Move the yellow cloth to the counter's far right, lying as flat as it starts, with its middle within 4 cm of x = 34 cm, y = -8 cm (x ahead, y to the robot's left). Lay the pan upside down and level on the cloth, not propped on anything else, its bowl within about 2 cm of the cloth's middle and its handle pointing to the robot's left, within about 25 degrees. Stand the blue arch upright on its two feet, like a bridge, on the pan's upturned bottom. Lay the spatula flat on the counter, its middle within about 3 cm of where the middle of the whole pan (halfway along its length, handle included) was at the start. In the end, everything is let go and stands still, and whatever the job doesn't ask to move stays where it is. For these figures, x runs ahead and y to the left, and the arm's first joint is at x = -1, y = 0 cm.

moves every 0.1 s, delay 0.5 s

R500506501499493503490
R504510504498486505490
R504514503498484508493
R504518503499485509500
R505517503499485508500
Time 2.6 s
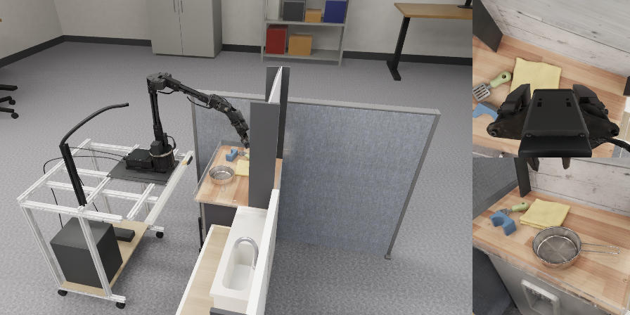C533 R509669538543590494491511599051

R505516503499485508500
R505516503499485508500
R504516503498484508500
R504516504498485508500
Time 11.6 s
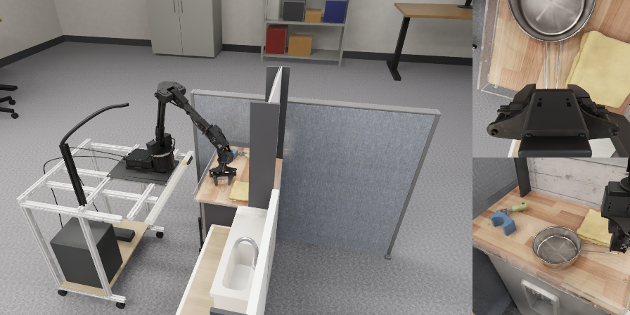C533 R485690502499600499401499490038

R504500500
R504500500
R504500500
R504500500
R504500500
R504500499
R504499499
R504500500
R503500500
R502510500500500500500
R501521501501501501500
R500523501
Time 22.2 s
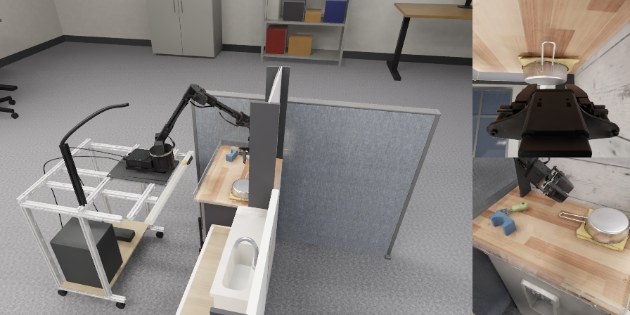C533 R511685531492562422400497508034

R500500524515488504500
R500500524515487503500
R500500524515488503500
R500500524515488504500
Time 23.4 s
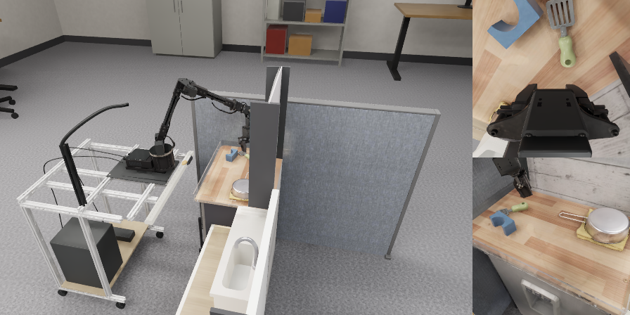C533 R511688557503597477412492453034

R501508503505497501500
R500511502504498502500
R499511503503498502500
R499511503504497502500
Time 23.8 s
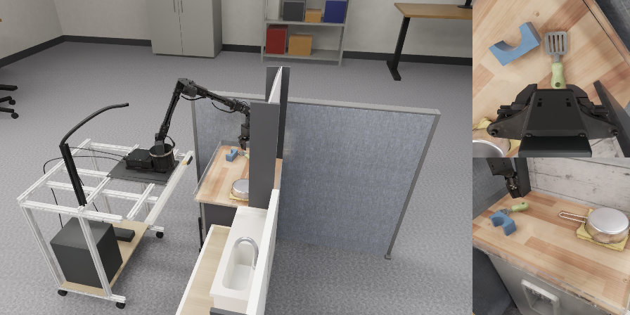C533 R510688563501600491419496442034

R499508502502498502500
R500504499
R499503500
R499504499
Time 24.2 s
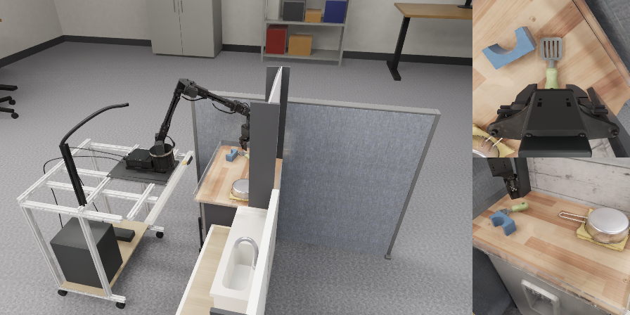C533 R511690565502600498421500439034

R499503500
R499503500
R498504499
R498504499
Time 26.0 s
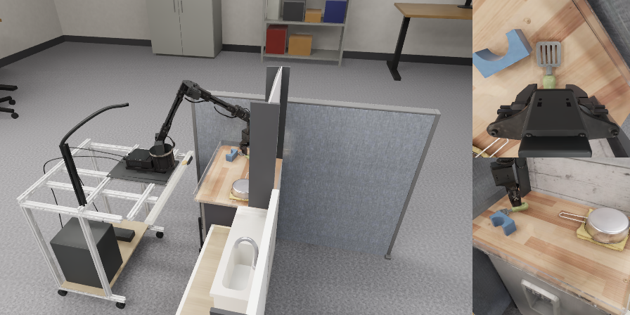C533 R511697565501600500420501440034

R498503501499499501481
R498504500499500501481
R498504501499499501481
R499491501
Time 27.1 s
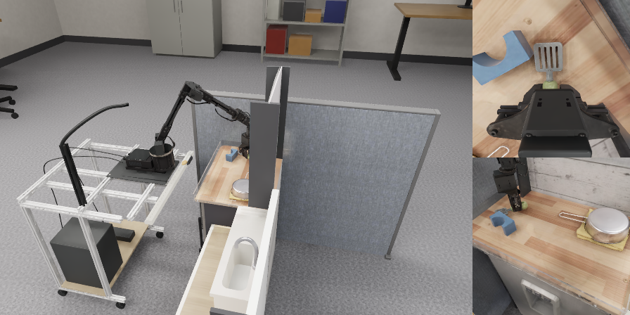C533 R510697565498600499420498441020

hold
hold
hold
hold
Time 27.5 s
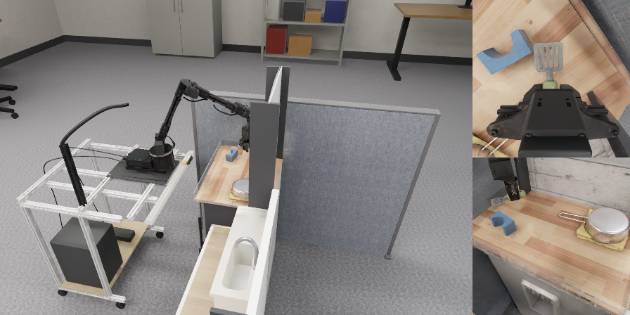C533 R511692565501600500420500440020

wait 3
R492501488499503500490
R484503474499506501490
R483501469500507501490
R486501466500508499490
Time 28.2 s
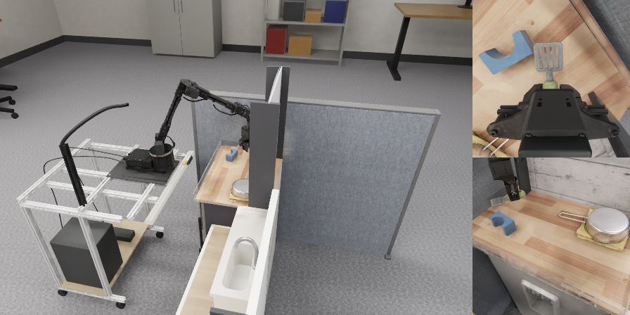C533 R511692565500600499420500440020

R486499465500509498490
R486499467500508499490
R486500466500508499490
R485501466500509499490
R485501467500509499490
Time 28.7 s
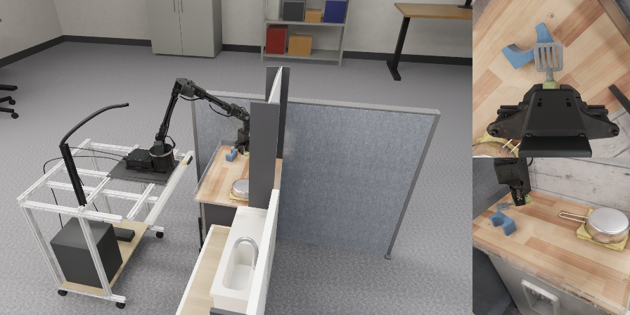C533 R505692556498600499416498447020

R485503467500508499490
R484504465499508499490
R484505467499509499490
R485505467499509499490
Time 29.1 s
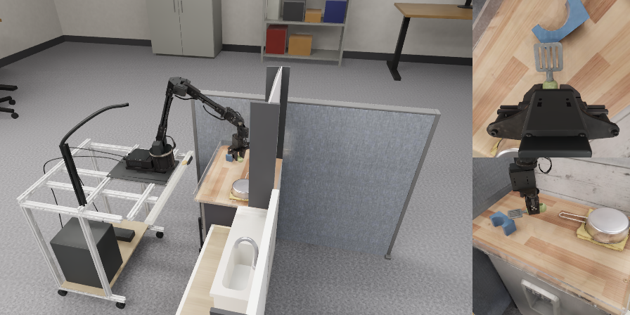C533 R498692544498600500410498456020

R483508466499508499490
R483509468500508499490
R484515471500510500490
R486520471499511500490
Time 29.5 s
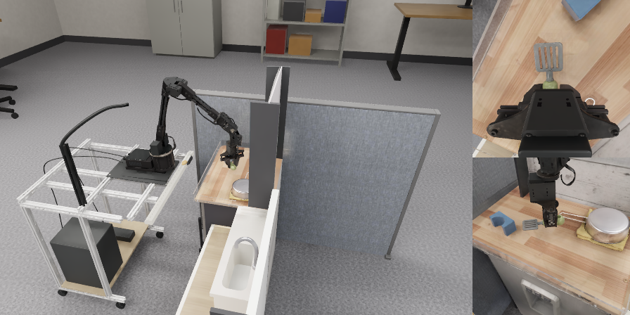C533 R492693532498600500406499466020

R490516482499507501490
R494515492500507501490
R498516497500509500490
R498513498500506500514
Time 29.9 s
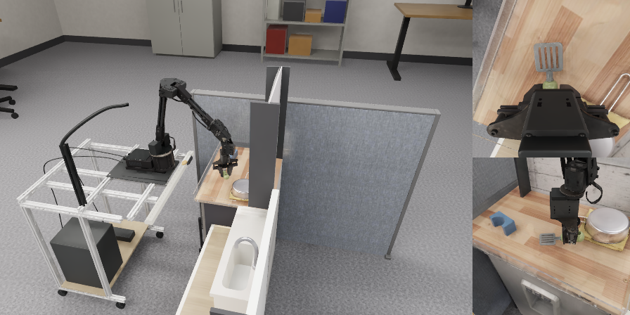C533 R486696521500600500403500475020

R498507499500502501513
R498504499500501500511
R499504499
R499503499
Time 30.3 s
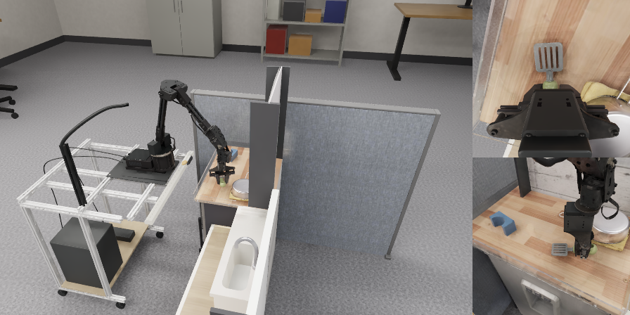C533 R484700516500600499401500486020

R499503498
R500490499
R502477499
R502470499
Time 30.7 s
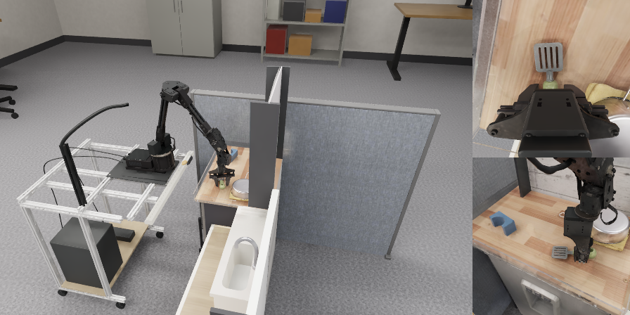C533 R484701516500600500401500487030

R504467499499500497500
R504480499499500497500
R502493499
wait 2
R503497515500505500510
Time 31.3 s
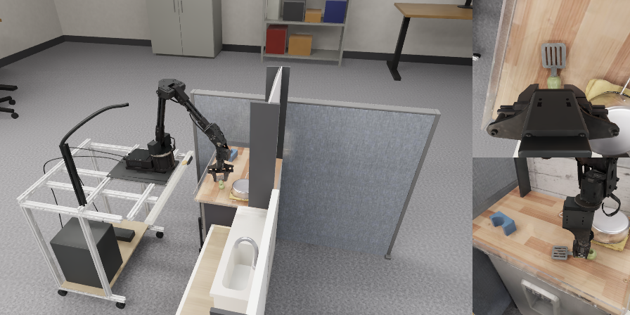C533 R482693517498600500401498487030

R506494529500509501510
R507492537500508501506
R505494527500504500500
R505496527500504500500
R506496533500509500500
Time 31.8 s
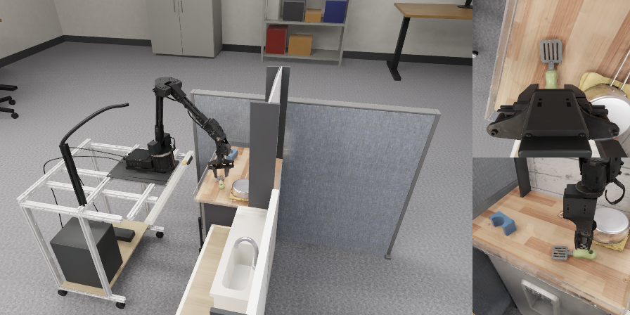C533 R483691517499600499400499492033

R509495540500508500500
R506497528500503500500
R505499527501504500500
R507499533501509499500
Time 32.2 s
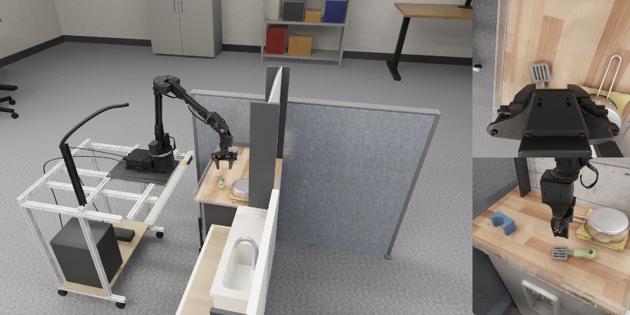C533 R486687527500600498400500504037

R509499539500508500500
R505500528500503500500
R505502528500504500500
R506504530500508500500
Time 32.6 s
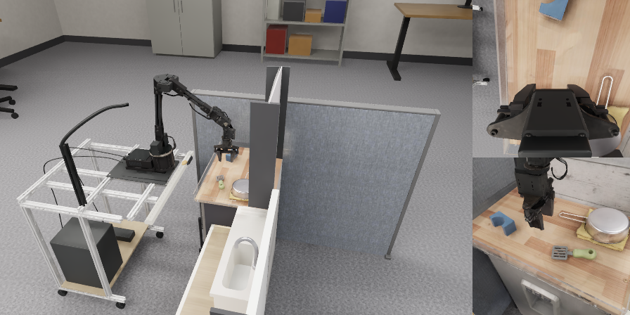C533 R488687539499600499401499515037

R507505533501506501500
R505506527501504501500
R502505517
R501507513500502501500
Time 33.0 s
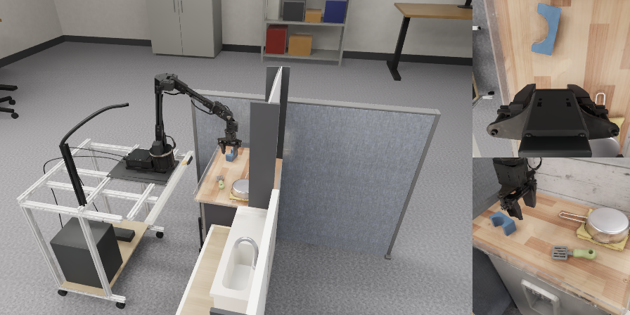C533 R491685550501600499404501527037

R502510512500505501500
R502511511500504501500
R502510510500503500500
R503508509500503499500
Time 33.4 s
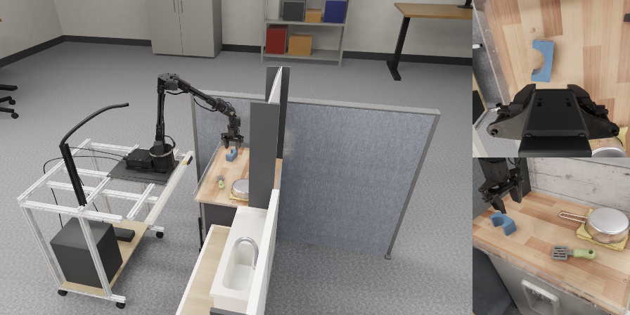C533 R494686559501600500406501533037

R502508508500502500500
R502508508501502500500
R503508508501503499500
R502506507
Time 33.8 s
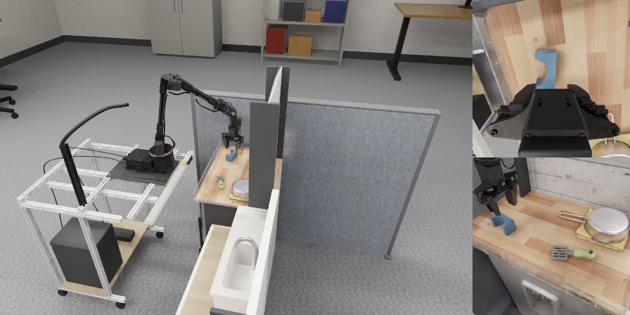C533 R494688562500600499408500539037

R501505505
R501504503
R501504503
R501503503
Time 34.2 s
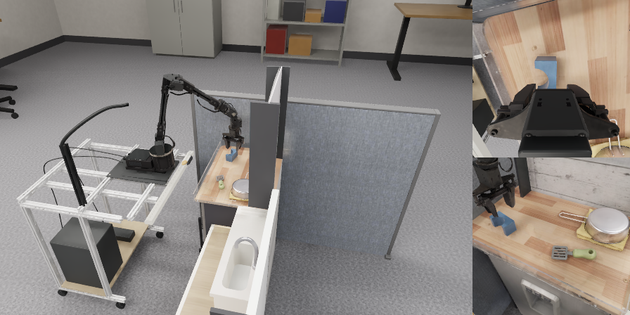C533 R494690565500600500410500543037

R501503502
R501503502
R501503503
R501503503
R501503502
R501503502
R501503502
R501503502
R501503503
R497512500499498501500
R494520497497497502500
R495524498498498502500
R497524500
R498516500499499501462
R498508501499499501462
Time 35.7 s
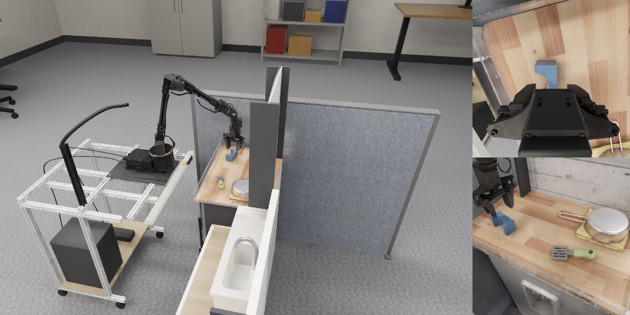C533 R495691565501600500410501543037

R499504501499499500475
R499504501499499500486
R499504501500499500486
R499504501500498500486
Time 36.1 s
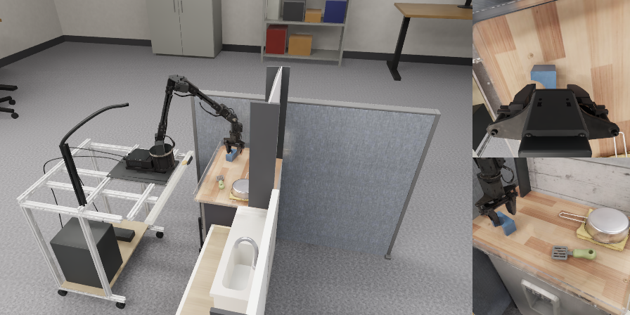C533 R495697565500600500410500543025

R500491501500499499490
R501478501
R501472502500501499490
R504468502
R503480501
R503493500
hold
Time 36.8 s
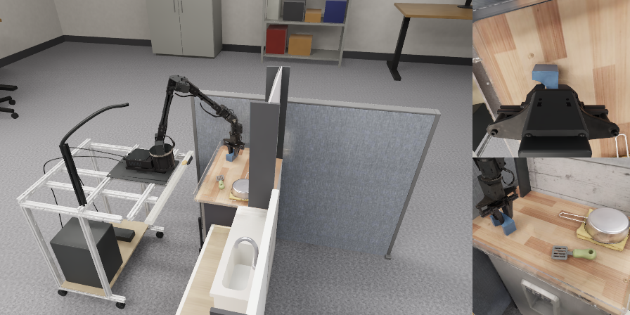C533 R494696565498600499410498543015

hold
R502498490494505496490
R504496480488510493490
R506494476486511491490
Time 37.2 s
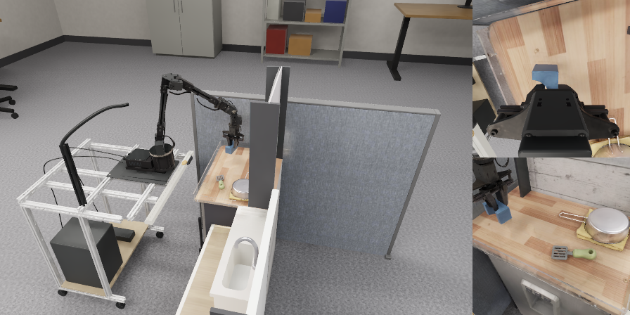C533 R494688566499600500409500542015

R506495476486511491490
R505496475487511491490
R506496475487510490490
R507496474487511490490
R506497472487511491490
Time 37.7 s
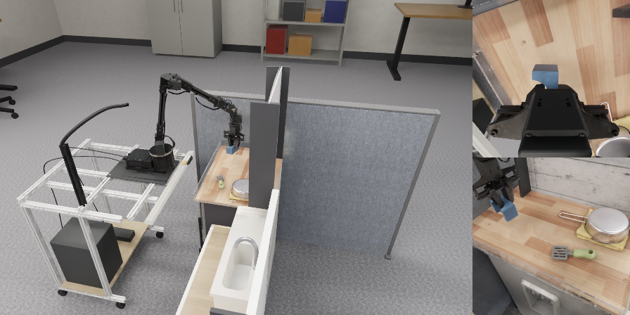C533 R496685559506599485415513552015

R506498472487511491490
R505500472486512491490
R505501472486512492490
R504502472487512493490
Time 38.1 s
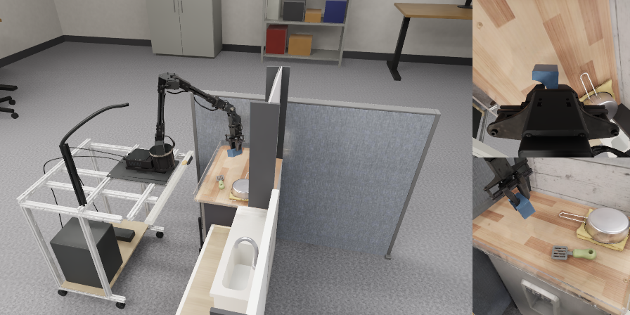C533 R498683549514592464427534560015

R504503471486512493490
R504503471486512493490
R503505471487512494490
R503505471486512494490
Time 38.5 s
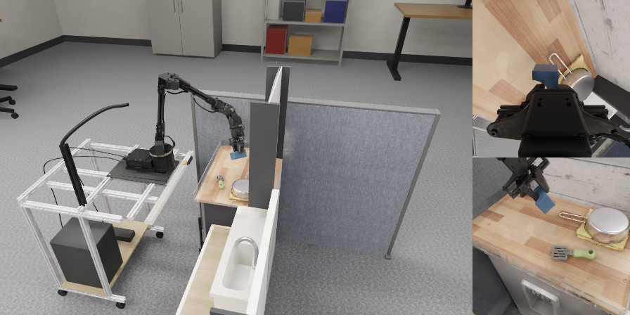C533 R501680540521582447443554562015

R503505471486513493490
R504506471486512493490
R505506471486512493490
R504506471486513493490
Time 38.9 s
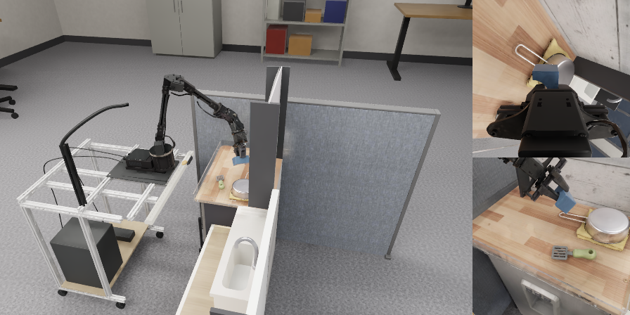C533 R503680528519566427463573557015

R504509472486512493490
R503511473487512494490
R501516482489510495490
R500518491491508496490
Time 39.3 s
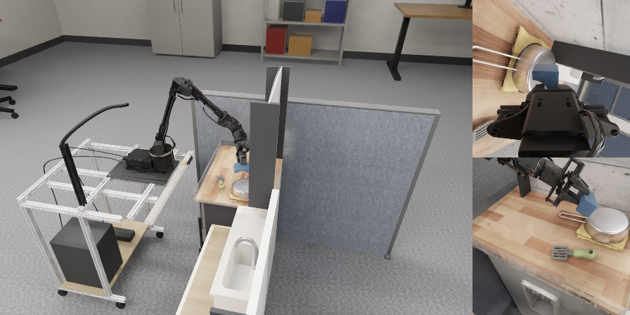C533 R504681517511548413481587545015

R499513496495504499528
R500507499498501500528
R500503499499500500522
R501502499500500501506
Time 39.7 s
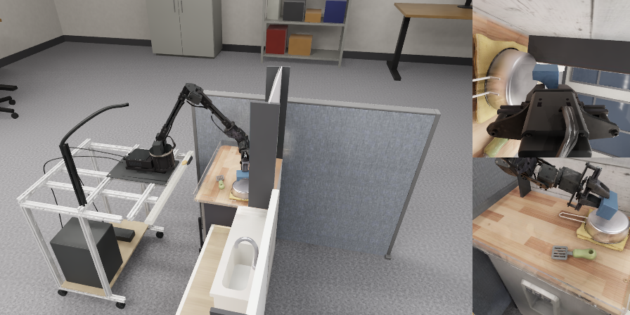C533 R506683508501532405496595532015

R501502500
R500503499
R499503499
R499504507
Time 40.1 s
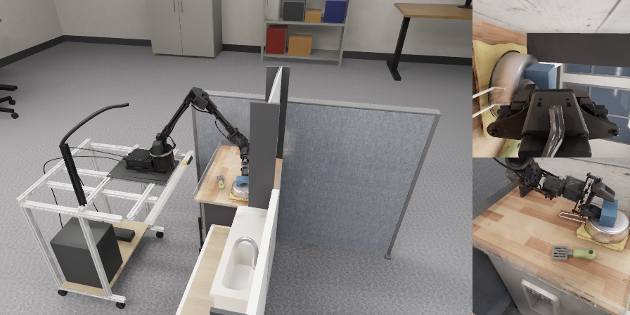C533 R505686507497526404501597526038

R499505514
R500502517
R501499518501499501500
R502488524
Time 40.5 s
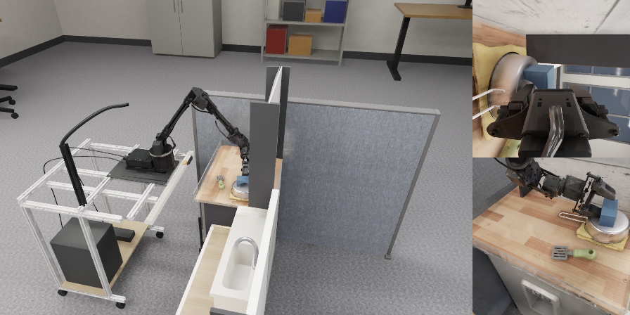C533 R506686507497526403502597526040

R501476530
R503463530
R504453527500497499500
R503469516500498498500
